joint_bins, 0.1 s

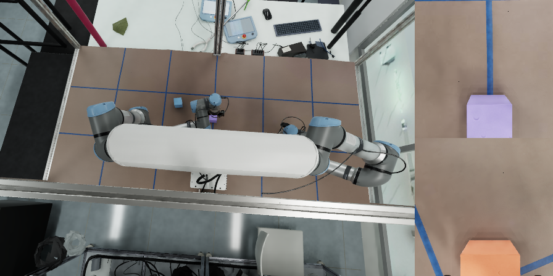R joints 23 -114 122 -55 105 97, 233 -478 59, 0 0 -100, -40 -92 0, 87. L joints -26 -142 -89 -83 -107 -71, 391 -6 97, 0 0 -100, -2 -100 0, 88. Camera -155 11 1621, 24 1 -97, 6 -100 0

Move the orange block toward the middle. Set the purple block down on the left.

128 128 128 128 128 128 254 128 128 128 128 128 128 255
